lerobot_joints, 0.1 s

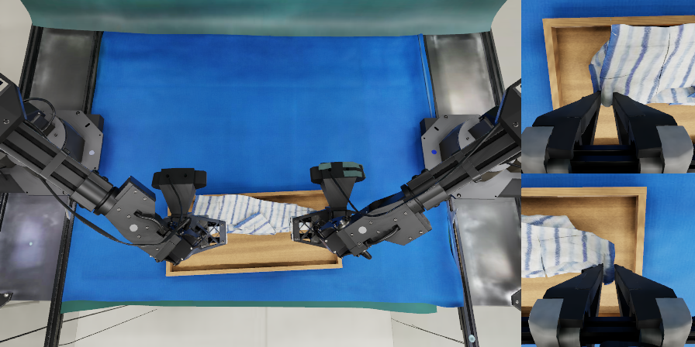R joints 33 17 16 -14 63 126, -164 -128 60, 24 2 -97, 5 -100 -1, 8. L joints -35 16 17 14 60 -133, -175 139 59, 26 0 -97, 4 -100 1, 9. Camera -278 8 790, 29 -1 -96, 1 -100 1
{"right_j1.pos": 32.6, "right_j2.pos": 17.5, "right_j3.pos": 15.6, "right_j4.pos": -14.2, "right_j5.pos": 63.4, "right_j6.pos": 125.9, "right_grip.pos": 12, "left_j1.pos": -34.6, "left_j2.pos": 15.8, "left_j3.pos": 16.6, "left_j4.pos": 13.5, "left_j5.pos": 60.3, "left_j6.pos": -133.0, "left_grip.pos": 13}

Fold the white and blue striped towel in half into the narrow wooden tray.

{"right_j1.pos": 34.7, "right_j2.pos": 19.5, "right_j3.pos": 14.0, "right_j4.pos": -13.7, "right_j5.pos": 63.8, "right_j6.pos": 127.5, "right_grip.pos": 0, "left_j1.pos": -36.3, "left_j2.pos": 17.9, "left_j3.pos": 14.7, "left_j4.pos": 13.0, "left_j5.pos": 60.6, "left_j6.pos": -134.3, "left_grip.pos": 0}
